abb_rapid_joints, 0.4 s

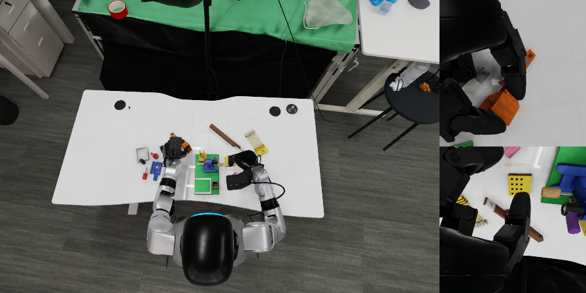R joints -6 -29 10 -14 -43 -2 35, 268 -98 102, -9 26 -96, 82 57 7, 41, tips 3 60 135, 0 110 130, -42 45 65. L joints -31 11 -12 40 -17 28 30, 403 121 54, 46 -69 -55, -72 -66 21, 27, tips 14 -67 126, 13 -102 132, -36 -43 61. Camera -3 -33 1091, 36 0 -93, -2 -100 0
T_ROB_R: MoveAbsJ [-6.1,-29.0,9.8,-14.0,-42.9,-2.2,34.5], vmax, fine, tool0;
T_ROB_R: g_MoveTo 41.1;
T_ROB_R: Set_thumb [2.5,60.4,134.6];
T_ROB_R: Set_index [0.3,110.4,129.8];
T_ROB_R: Set_middle [-42.4,45.3,64.6];
T_ROB_L: MoveAbsJ [-31.3,11.3,-11.8,40.3,-17.0,28.1,29.9], vmax, fine, tool0;
T_ROB_L: g_MoveTo 27.0;
T_ROB_L: Set_thumb [14.0,-67.2,126.3];
T_ROB_L: Set_index [12.6,-101.5,131.5];
T_ROB_L: Set_middle [-36.3,-42.7,60.5];

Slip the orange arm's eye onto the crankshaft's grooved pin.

T_ROB_R: g_MoveTo 47.3;
T_ROB_R: Set_index [0.3,110.2,129.7];
T_ROB_L: MoveAbsJ [-26.4,14.3,-10.4,17.9,-20.5,45.0,33.7], vmax, fine, tool0;
T_ROB_L: g_MoveTo 0.0;
